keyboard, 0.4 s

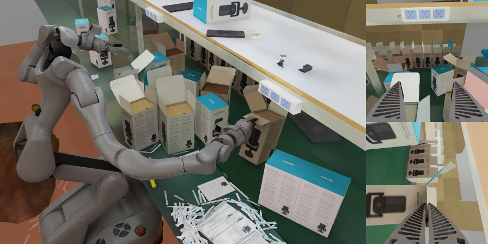R 323 811 1199, 59 14 79, 10 -99 10, 2. L -321 670 1678, 83 37 42, 44 3 -90, 119. Base. Camera 1078, 0 56 83, 100 0 0

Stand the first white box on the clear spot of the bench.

R> d2 r15 w8 i2 l2 x2
